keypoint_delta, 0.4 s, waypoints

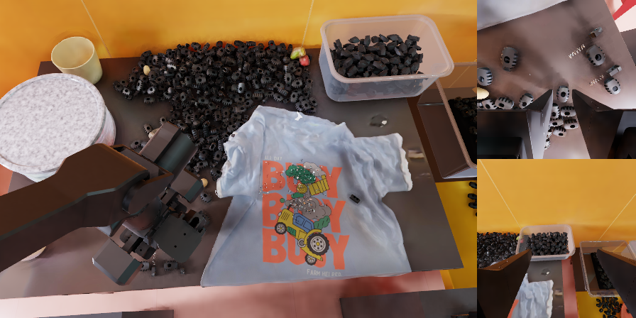R 351 269 312, -4 62 78, 100 2 4, 86. L -132 548 119, 0 100 0, -57 0 -82, 25. Camera 564, 0 91 42, 100 0 0

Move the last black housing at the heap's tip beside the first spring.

R500500500500499500500499500 L500500500510500515490500485
